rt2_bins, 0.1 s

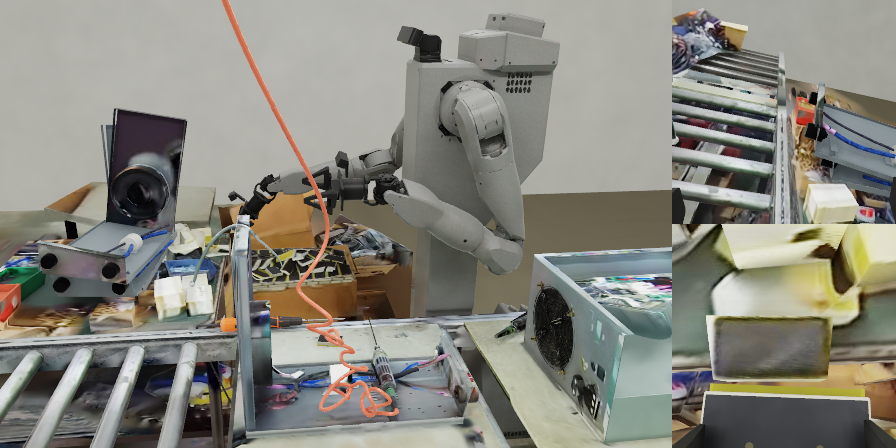R 689 -473 110, 63 -4 -77, -6 -100 1, 64. L 463 245 463, 100 -2 1, -2 -97 26, 89. Camera 557 1731 914, -11 -93 -34, -99 11 0

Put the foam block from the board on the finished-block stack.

0 135 130 122 130 129 130 89 128 128 128 128 128 128 2
